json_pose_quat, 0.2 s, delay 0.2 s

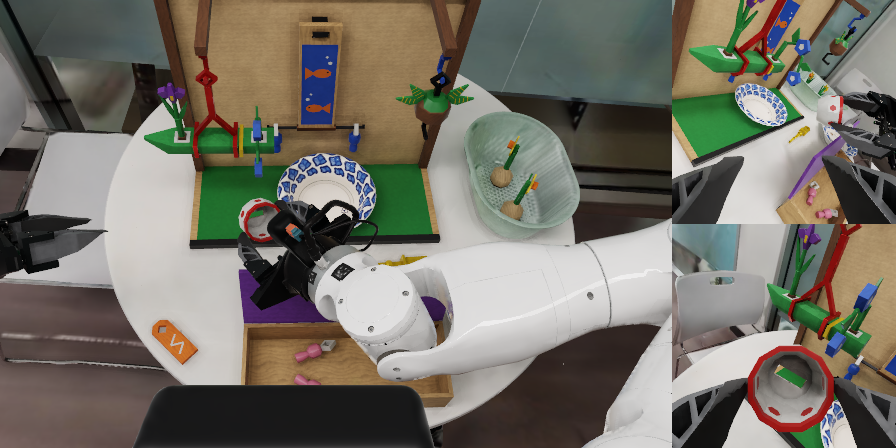R 389 32 241, 78 52 -33, 61 -75 26, 51. L 368 237 269, 45 -80 -40, -60 -60 53, 52. Camera 3 -3 847, 53 -8 -84, -6 -100 6
{"right": {"position": [0.389, 0.032, 0.241], "rotation": [0.088, -0.740, -0.344, -0.571], "gripper": 0.051}, "left": {"position": [0.368, 0.237, 0.269], "rotation": [0.408, 0.815, -0.184, 0.368], "gripper": 0.052}}

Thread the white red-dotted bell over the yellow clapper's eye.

{"right": {"position": [0.378, 0.044, 0.238], "rotation": [0.084, -0.645, -0.335, -0.682], "gripper": 0.009}, "left": {"position": [0.356, 0.195, 0.264], "rotation": [0.514, 0.802, -0.101, 0.288], "gripper": 0.063}}
